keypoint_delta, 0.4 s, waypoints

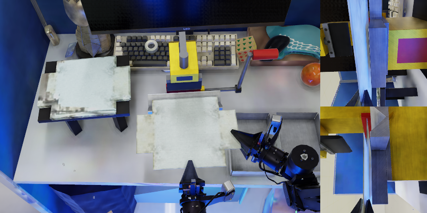R 140 856 430, -78 0 62, 0 100 0, 2. L 20 856 343, -2 0 100, 0 100 0, 2. Camera 1011, -6 85 52, 100 7 0

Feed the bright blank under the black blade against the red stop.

R501504529500505500500496500 L499504531501497501501506501
